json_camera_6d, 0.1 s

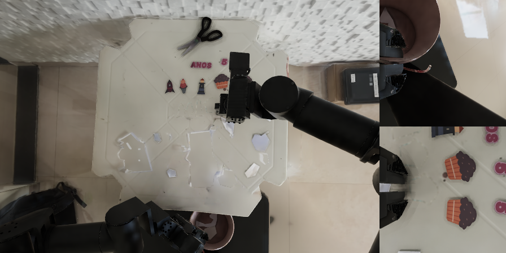R 125 -44 881, 6 7 100, 99 9 -6, 12. L 34 380 905, 51 56 65, -57 79 -23, 10. Camera 895, -5 -7 -100
{"right": {"position": [0.125, -0.044, 0.881], "rotation": [0.089, -0.994, 0.064, 0.994, 0.085, -0.062], "gripper": 0.012}, "left": {"position": [0.034, 0.380, 0.905], "rotation": [0.642, 0.251, -0.725, -0.571, 0.788, -0.232], "gripper": 0.010}}

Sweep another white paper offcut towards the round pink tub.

{"right": {"position": [0.125, -0.041, 0.881], "rotation": [0.089, -0.994, 0.065, 0.994, 0.084, -0.064], "gripper": 0.012}, "left": {"position": [0.034, 0.380, 0.905], "rotation": [0.641, 0.252, -0.725, -0.572, 0.787, -0.231], "gripper": 0.000}}
